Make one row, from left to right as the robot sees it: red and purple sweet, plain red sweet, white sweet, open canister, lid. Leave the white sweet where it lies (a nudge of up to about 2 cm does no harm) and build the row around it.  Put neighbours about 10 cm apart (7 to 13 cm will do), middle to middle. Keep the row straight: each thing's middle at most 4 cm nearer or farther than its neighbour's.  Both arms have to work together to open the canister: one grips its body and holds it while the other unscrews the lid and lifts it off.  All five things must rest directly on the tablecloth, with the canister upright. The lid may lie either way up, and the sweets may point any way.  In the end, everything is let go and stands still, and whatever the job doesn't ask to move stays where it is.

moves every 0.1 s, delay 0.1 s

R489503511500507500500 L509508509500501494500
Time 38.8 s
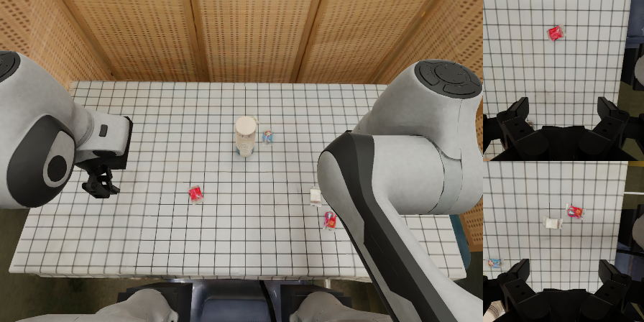C569 R559644296499600497500497400085e560555182 L434641298500600500501500400085e434556182

R479505521500515500500 L518517518500503487500
R463510537500523499500 L530530531499504479500
R457511544500528499500 L536534538499505475500
R454511547500530499500 L539535542498506474500
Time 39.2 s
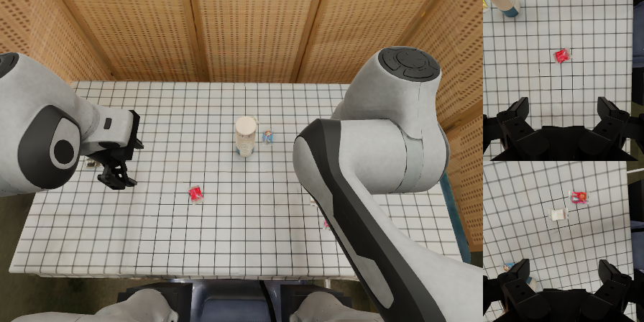C569 R545647308499600498467498405085e558552194 L445652309527596499495500400085e432552197

R455511546500530500500 L538534541498506474500
R456511546500530500500 L538533541498505473500
R455511546500530499500 L538533541497505473500
R456512546500529498500 L538533541496506474500
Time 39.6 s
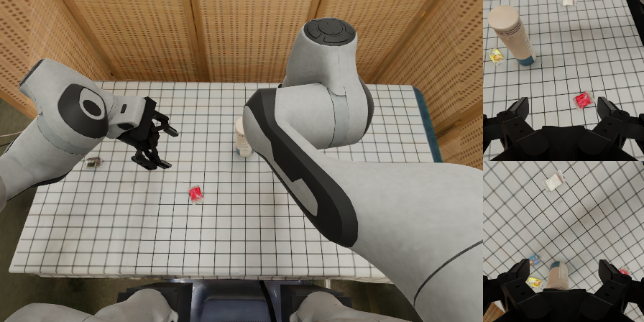C569 R526652327498600499428498431085e554549218 L461667324561579492487500401085e433552231

R457513546500529499500 L538533543496506474500
R461516542500528499500 L538533542496505474500
R465517538500525499500 L536533541495505473500
R477517524500518499500 L533529538495505476500
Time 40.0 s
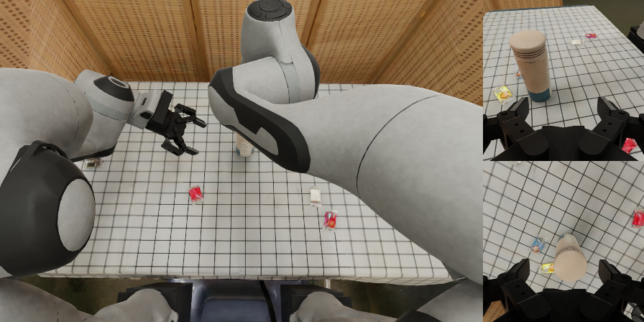C569 R509659344499600500406499466085e553552239 L478681341585549482479499402085e440567265

R488517512500511499500 L530527536495505478500
R499509503500505499500 L521517526497503485500
R499502502 L514511518498502490500
R500499501 L505503508499501496500
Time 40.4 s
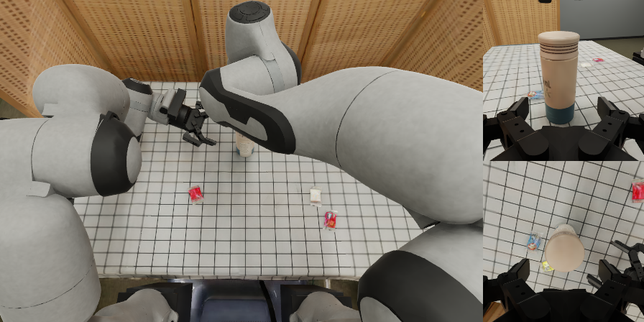C569 R505663347500600500403500475085e552555247 L487690352593527475474500403085e439586284

L502499503
hold
hold
hold
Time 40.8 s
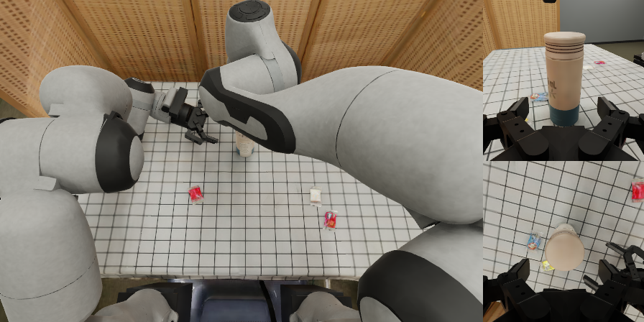C569 R506663347500600500403500475085e552555248 L488690352593526474474500404085e439588286

hold
R500511500 L509503497
R500522500 L519506494
R499533500 L533510490
R499534501 L538511489
R499524501 L535510490
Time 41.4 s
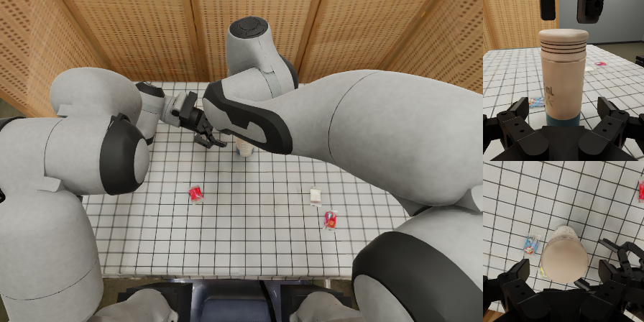C569 R506674347500600499403500475085e552557251 L499693349593525474473499404085e442588286

R500515501 L530509492
R500505501 L519506495
L513505497
L505502500
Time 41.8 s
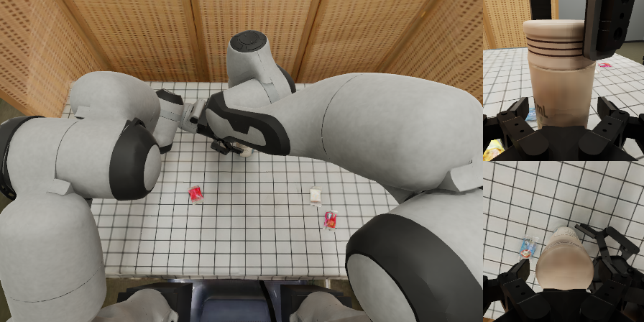C569 R506678347500600499403500475085e552559254 L509696346593526474473499404085e446588285

L502501501
hold
hold
hold
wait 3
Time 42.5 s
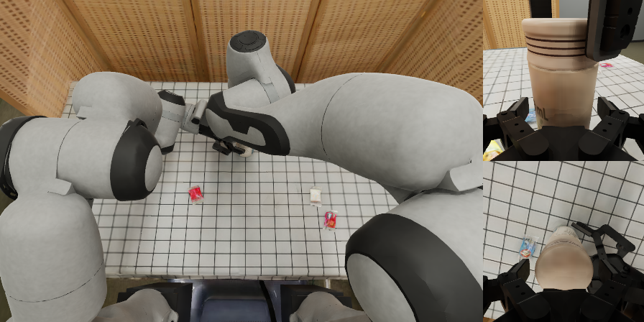C569 R506678347500600500403500475085e552559254 L509696346593526474474500404085e447588285

hold
R500500500500500500460 L500501500500500500460
R500500500500500500460 L500501500500500500460
R500500500500500500460 L500500500500500500460
R500500500500500500460 L500499500500500500460
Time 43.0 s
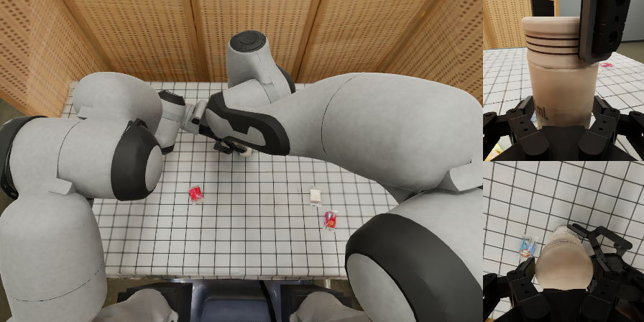C569 R506678347500600500403500475062e552559254 L509696346593526474474500404062e447588285

R500500500500500500460 L500499500500500500460
R500500500500500500460 L500499499500500500460
R500500499500500500460 L500499499500500500460
R500500499500500500460
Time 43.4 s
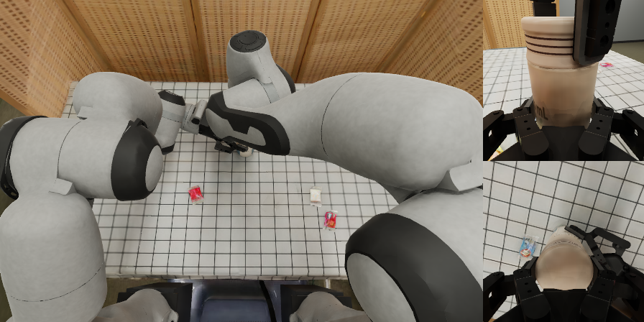C569 R506678347500600500403500475061e552559254 L509696346593526474474500404061e447588285

R500500499500487500490
R500500500500474500490
R501500500499462500490
R501500500499453500490
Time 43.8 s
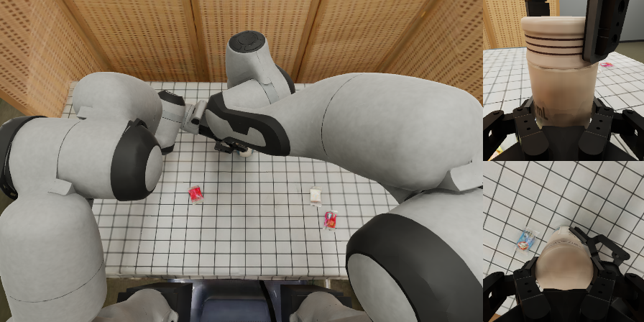C569 R506678347501600500419501442061e553559254 L509696346593526475474500403061e447588285

R501500501499451501490
R500500501500451501490
R500499501500452501490
R501499501500453501490
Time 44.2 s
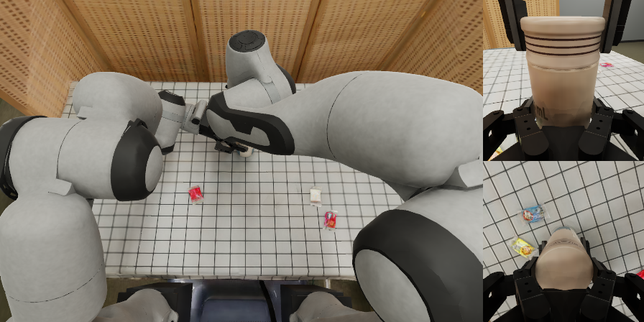C569 R506678347501600500481500402061e554559255 L509696346593526475474500404061e447588285

R501498501500465501490
R501496501500477500490
R500489501500483500490
R500482501500486500490
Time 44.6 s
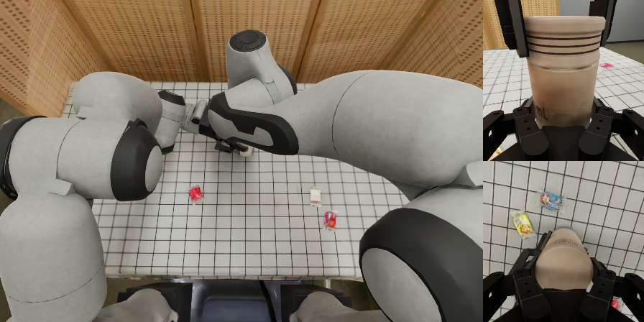C569 R506677347501600500523500403061e555558254 L509696346593526475474500404061e447588285

R501472501500490500490
R501468500500494501490
R501469500 L500494500
R501473499 L499486501
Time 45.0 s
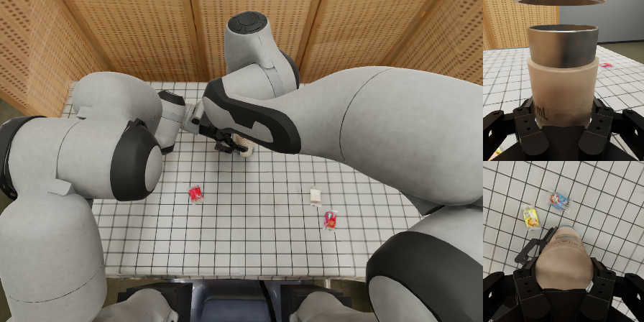C569 R506665348500600500533500406061e555556249 L509696346593525474473500404061e446587284

R500483499 L499481501
R500489499 L499484500
R501496499 L499494500
R501498499
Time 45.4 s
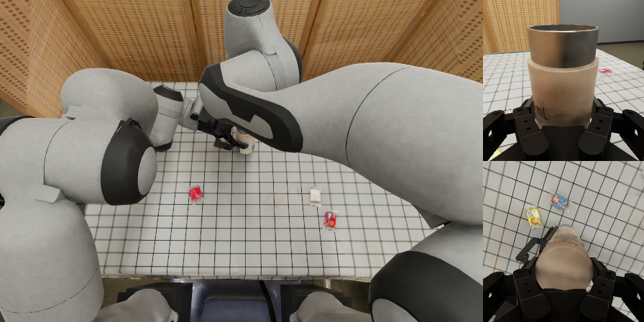C569 R506660348500600500533500406061e554555247 L509690346593526474474500404061e446584283

R501498499
hold
hold
hold
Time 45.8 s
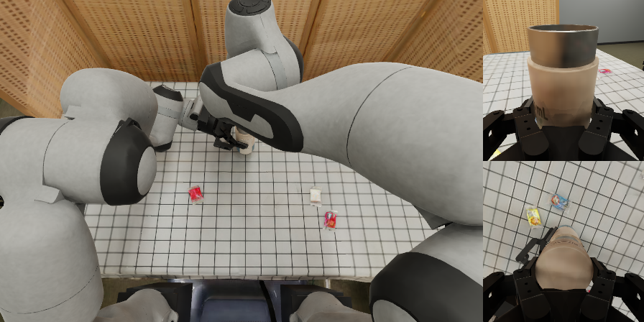C569 R506660347500600500533500406061e555554245 L509690346593526475474500404061e446584282

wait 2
R515500494500501500490 L512499494
R529500488 L524499487
R549500480500502500490 L541500479
R557500476501502500490 L548500475
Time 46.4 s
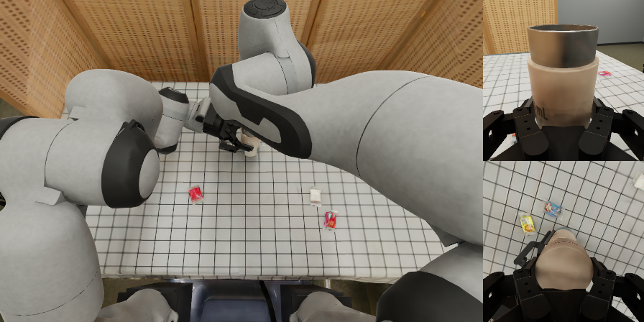C569 R518659343500600499531499405061e555552238 L518690341593525474473499404061e449583281

R561500474501502500490 L549499474
R560500475501502500490 L546499475
R558501476500502500490 L545499476
R559501476500502501490 L546500476
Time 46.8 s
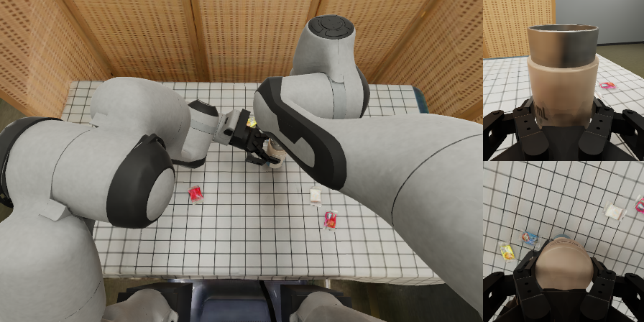C569 R544659332501600499528499404061e554549224 L539690330593525474473499404061e456580277

R559500475500502501490 L547500476
R559499476501502500490 L547499476
R559500476501502500490 L546499476
R560501476500502500490 L546500475
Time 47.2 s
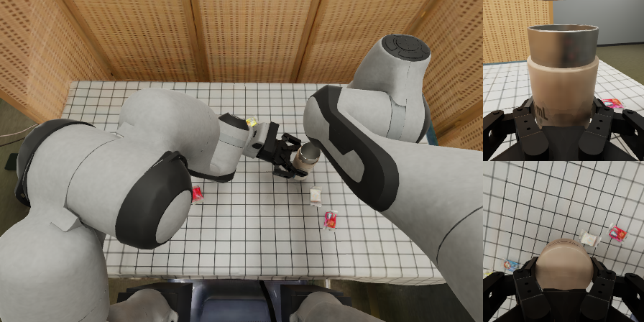C569 R570659322500600500524500403061e553549215 L559690320593525474473499404061e464580273

R561500476 L547501475
R560499476500502500490 L548502477
R559499475 L547504477
R560500475500502499490 L547506477
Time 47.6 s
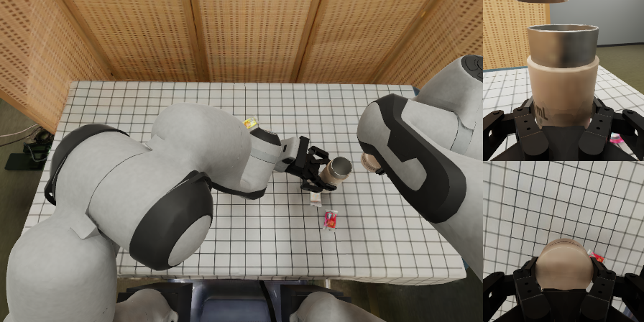C569 R596659311500600500521500402061e555548211 L579690309593525474473499404061e471582271

R554509479 L539510481
R548518482500501500490 L533514485
R529543490500502500490 L516514494
R516559496 L505513499
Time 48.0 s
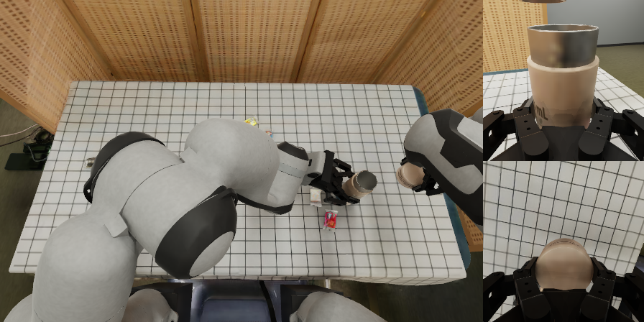C569 R616667303499600500517500402061e560549216 L593695302593526474473499404061e478586270

R502569502 L499506502
R502567503
R503563503 L501499499
R501563502
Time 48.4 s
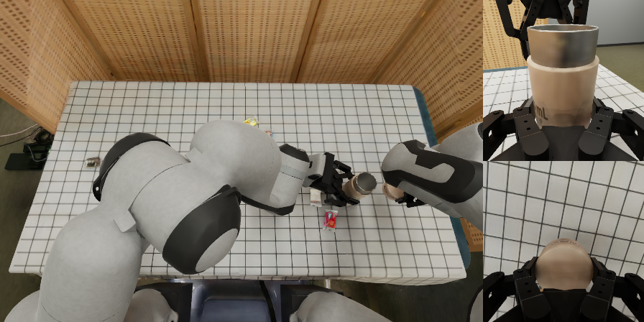C569 R616696303500600499518499402061e572552233 L593696303593526474473500404061e479588271

R501550502
R502536503
R502519503
R501512502
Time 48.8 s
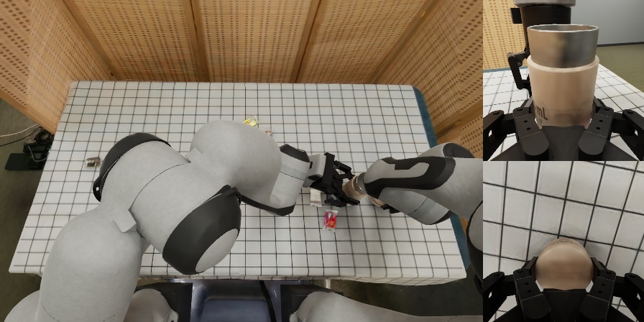C569 R616712303500600500517500402061e580557247 L593696302593526474474500404061e479588271

R501506501
R501502501
hold
hold
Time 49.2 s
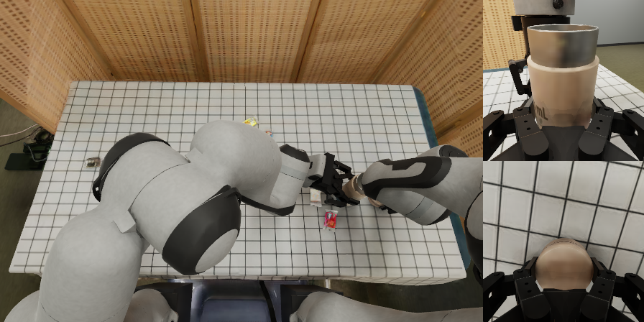C569 R616714303500600500517500402061e582559249 L593696302593526475474500404061e479588271

hold
R500500501500501500524 L500500500500500500524
R501500501500501500524 L499500500500500500524
R501500501500500500524 L499500500500500500524
R500501500500500500517 L499500500500500500517
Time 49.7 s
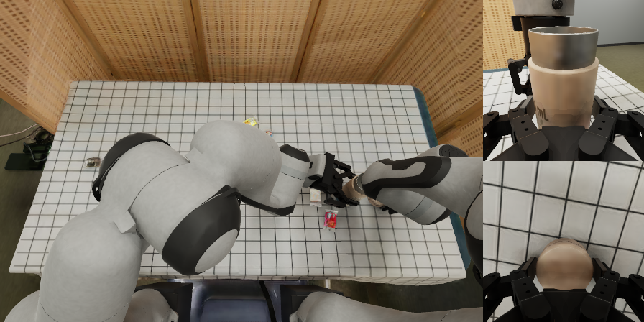C569 R616713303500600500517500401077e581558248 L593696302593526475474500404077e478587271

R500488500500500500508 L485497504500500500507
R500474500 L470492508
R499452499 L450487511502507505500
R498442498 L441486509503514510500
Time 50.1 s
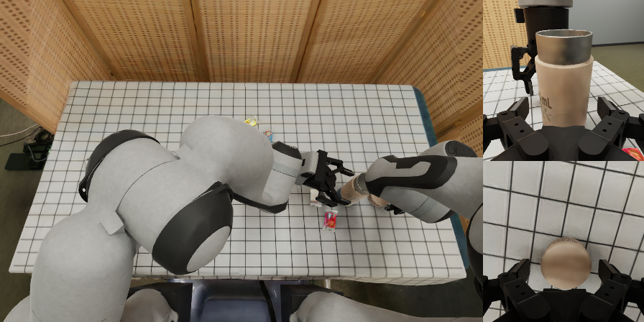C569 R617704304500600500517500401085e576555241 L581694305592528472471501404085e474583270

R499439498 L446490500506522517500
R499442498 L452497488509527520500
R499443498 L459505478512529521500
R499442499 L460506476514528520500
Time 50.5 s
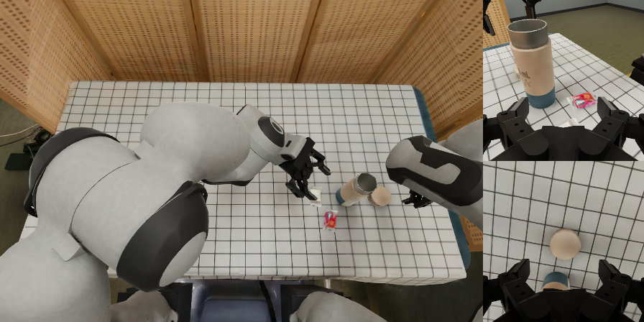C569 R616679304500600500517500401085e565549222 L560691302566555449438501422085e469573264

R500447498 L460508472516527518500
R500454498 L463508470518527516500
R499470499 L485511470519525513500
R499479499 L505513473519524511500
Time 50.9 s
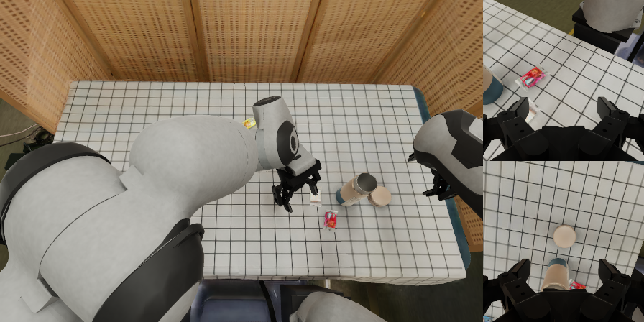C569 R617659303500600500517500401085e559548211 L547695289528580447412501453085e471568254

R499492499 L529513483521525508500
R500497499 L539511493522527507500
L544513501523527505500
L542517501524526504500
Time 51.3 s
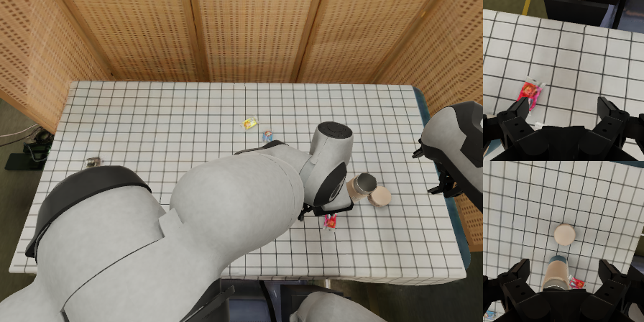C569 R616657303500600500517500401085e558548210 L562699283503595470400501493085e480570247

L533526502523524500500
L526531502521523498500
L511530505513514498500
L503525504506506499500
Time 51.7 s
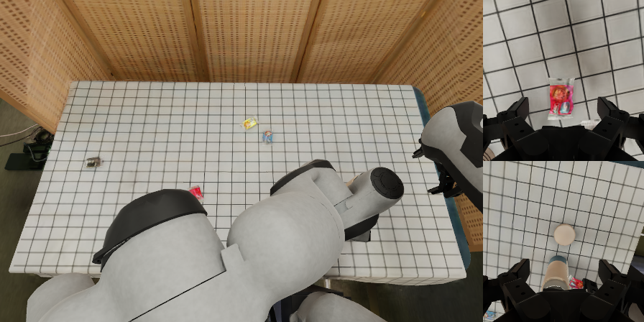C569 R616657303500600500517500401085e558548210 L574711283500600498403500525085e490576243

L499511505
L500502503
hold
hold
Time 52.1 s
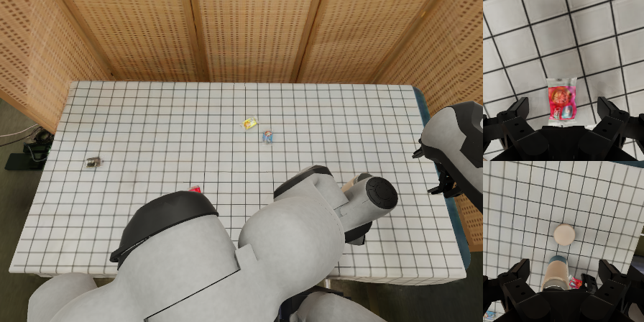C569 R616657303500600500517500401085e557548210 L574714284500600499404500526085e492578243

hold
hold
L500502502501500500460
L501504504501500500460
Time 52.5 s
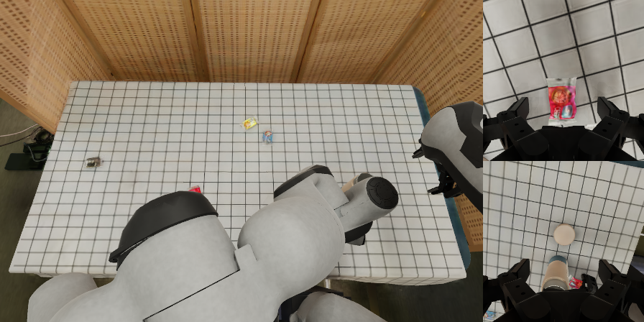C569 R616657303500600500517500401085e557548210 L574714284500600499404500527081e492578243

L501504503500500500460
L501502502500500500460
L501500501500500500460
L501500500500500500460
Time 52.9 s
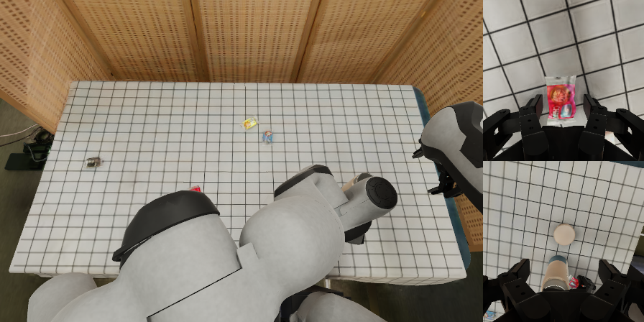C569 R616657303500600500517500401085e557548210 L574714285500600500404500527042e492579244

L501501500500500500460
L501502500500500500463
L501492500500500500463
L501483500500500500464
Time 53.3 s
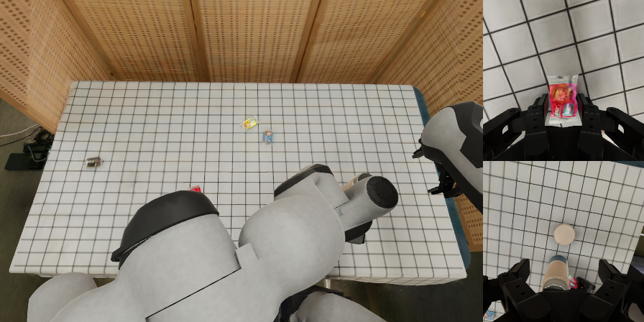C569 R616657303500600500517500401085e557548210 L574714285500600500404500527036e492577243

L499477500
L498479500
L498491500
hold
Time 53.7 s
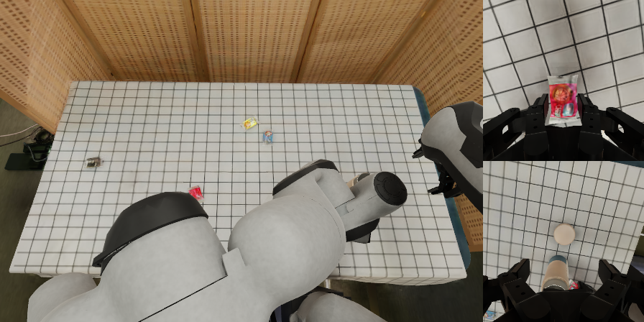C569 R616657303500600500517500401085e557548210 L574706284500600500404500527036e489575242

hold
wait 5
L487499504500492500490
L474499508500485500490
L456497514500478500490
